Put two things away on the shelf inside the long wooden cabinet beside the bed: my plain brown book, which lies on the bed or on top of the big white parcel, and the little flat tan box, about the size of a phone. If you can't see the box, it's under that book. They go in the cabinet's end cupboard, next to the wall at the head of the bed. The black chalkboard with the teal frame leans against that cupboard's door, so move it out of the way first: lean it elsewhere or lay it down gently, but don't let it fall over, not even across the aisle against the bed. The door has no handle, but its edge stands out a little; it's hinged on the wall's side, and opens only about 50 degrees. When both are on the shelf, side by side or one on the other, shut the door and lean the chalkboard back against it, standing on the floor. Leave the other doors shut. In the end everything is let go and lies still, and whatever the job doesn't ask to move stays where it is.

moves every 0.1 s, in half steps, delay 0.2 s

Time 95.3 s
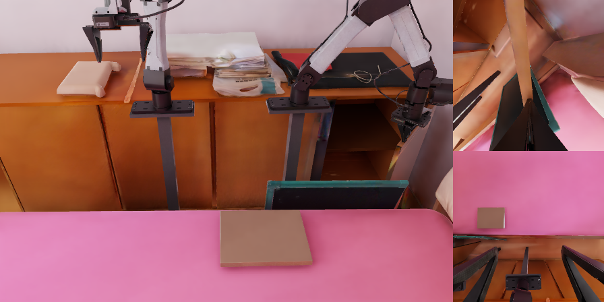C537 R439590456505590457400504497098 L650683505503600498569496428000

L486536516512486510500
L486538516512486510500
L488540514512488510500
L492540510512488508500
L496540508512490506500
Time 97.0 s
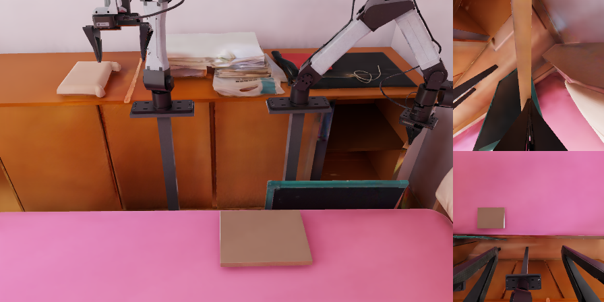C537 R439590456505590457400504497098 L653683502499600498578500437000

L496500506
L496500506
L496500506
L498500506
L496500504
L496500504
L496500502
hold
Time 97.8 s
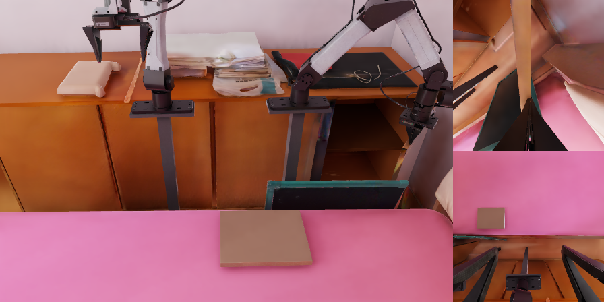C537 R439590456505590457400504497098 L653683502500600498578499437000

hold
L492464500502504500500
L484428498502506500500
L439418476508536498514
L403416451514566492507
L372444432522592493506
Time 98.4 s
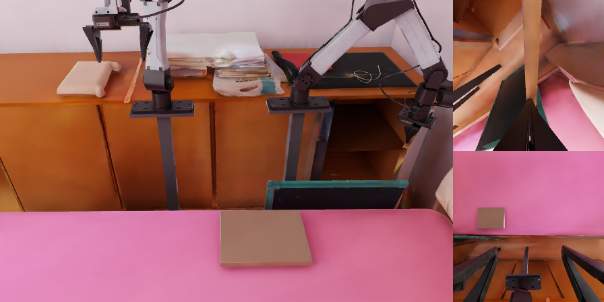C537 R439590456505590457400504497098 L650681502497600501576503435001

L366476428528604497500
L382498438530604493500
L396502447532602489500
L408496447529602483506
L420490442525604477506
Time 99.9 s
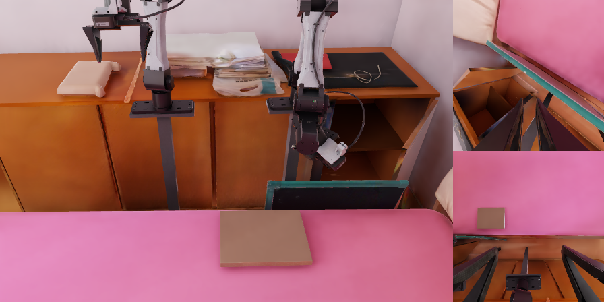C537 R439590456505590457400504497098 L577677467556583498422551464022

L356490430465592455506
L346484429459588457500
L340482437453582459506
L338482445451576458500
L353496461455566457506
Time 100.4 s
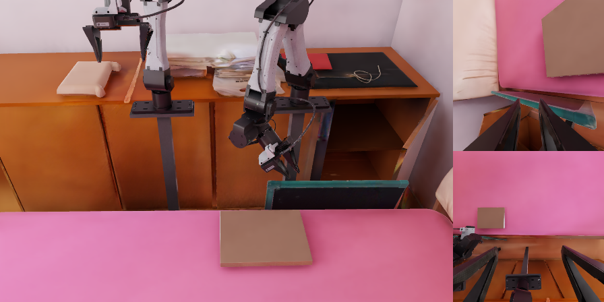C537 R439590456505590457400504497098 L547678456557564448429570509031

L363508474461558455500
L394528489469546451505
L420540500476538449500
L450548500481528451500
L466552501483522455500
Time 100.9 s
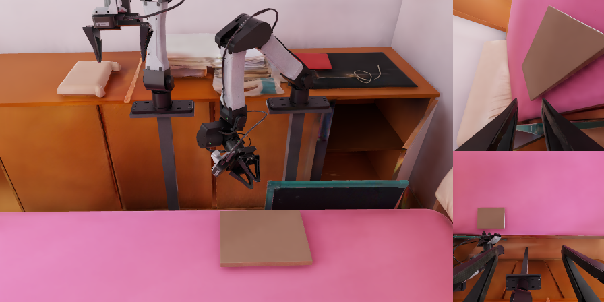C537 R439590456505590457400504497098 L521687455540538417465591524039

L472550489483512465505
L473548481483508473505
L479520479482502487500
L484496486486500498500
L490478490488498504500
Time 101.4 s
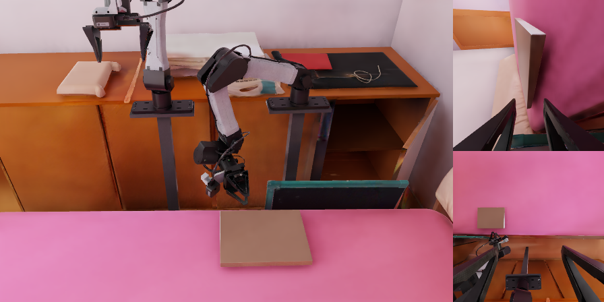C537 R439590456505590457400504497098 L516703455537523410498597524043

L490478492490498508500
L492482494490498510500
L492484494492498510500
L492486494492500508500
L494490496494500506500
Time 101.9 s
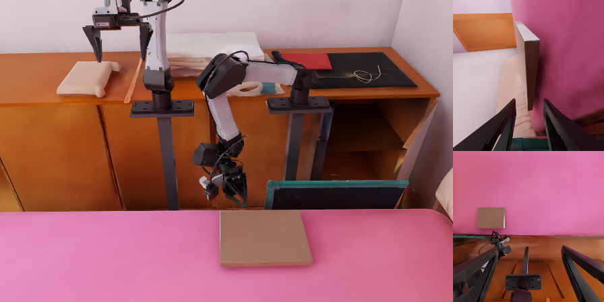C537 R439590456505590457400504497098 L515703454537519409501598521044

L496492498
hold
hold
hold
hold
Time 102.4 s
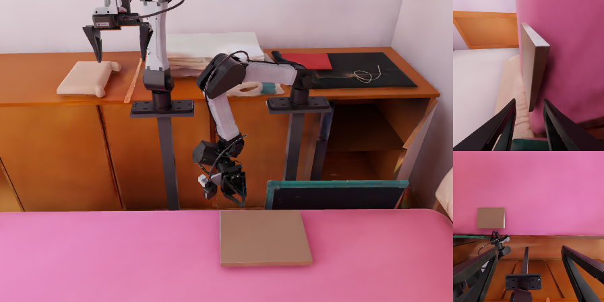C537 R439590456505590457400504497098 L514701454536517409498598518044

hold
L506506492
L512510484
L517516477
L525524475504498498500
L519524481
L506518484
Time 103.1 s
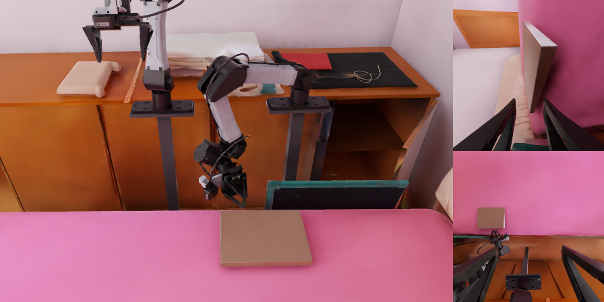C537 R439590456505590457400504497098 L516701452538516409497599516044

L498516484504504502500
L502518484504504502500
L509520476
L513520470
L513518464504504502500
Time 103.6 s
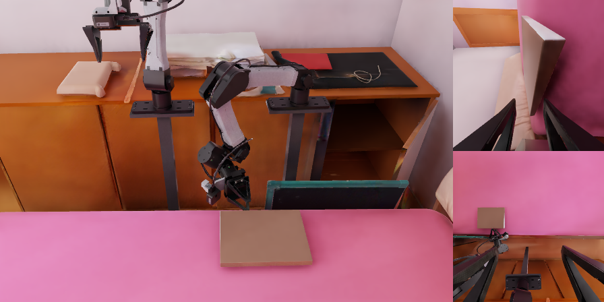C537 R439590456505590457400504497098 L518701449539516409498599516044

L511516462504506502500
L509514462504506502500
L509514460502506502500
L509516462504506502500
L509516466504506502500
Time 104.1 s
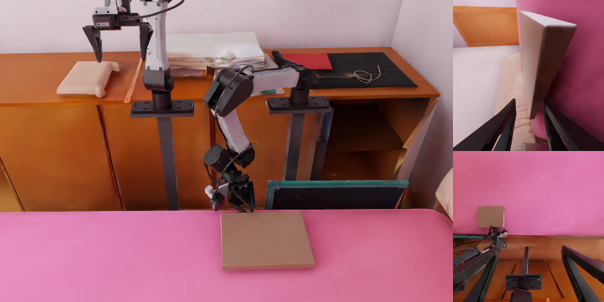C537 R439590456505590457400504497098 L521702443540516410498599517044

L505514476504506502500
L500512486502506504500
L498502490500506504476
L498494492500506504476
L500482492500504506467
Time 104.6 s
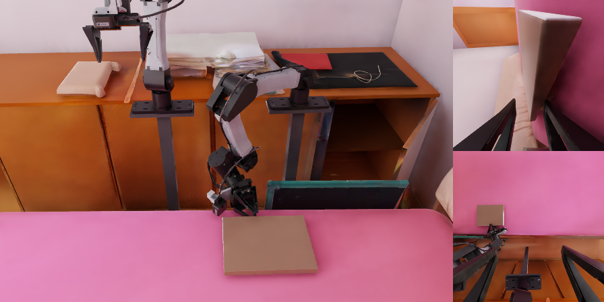C537 R439590456505590457400504497098 L522703439539517410499598519039

L500474492498502506479
L496472488496500508483
L492474486496500508483
L492478486494498508483
L492478486494498508490
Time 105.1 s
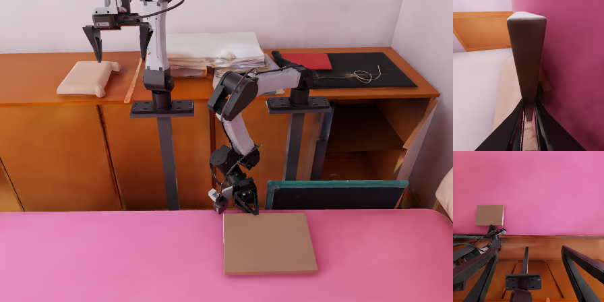C537 R439590456505590457400504497098 L523702440537519409501598521018

L492478486494498508490
L492478486494498510490
L494478486494498510490
L494480488492498510490
L494484490492498510490
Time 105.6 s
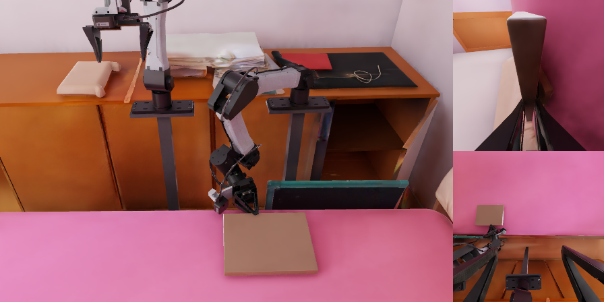C537 R439590456505590457400504497098 L523702440537520409502598522018

L494484494492498508490
L494486494492498508490
L494486494492498508490
L494488494494498508490
L496488496494498506490
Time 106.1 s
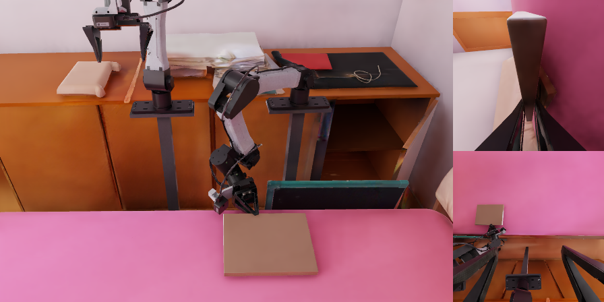C537 R439590456505590457400504497098 L523701439537520409501598522018

L498492498
L500496500
hold
hold
L504502502
